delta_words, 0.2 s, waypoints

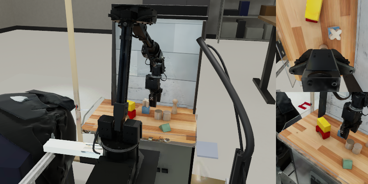R 67 379 798, -1 100 0, 34 0 94, 47. Camera 451, 0 39 92, 100 -1 0

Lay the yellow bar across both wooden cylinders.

R left 43 up 25 away 12 tipaway 1 cw 5 tipright 1 open 1
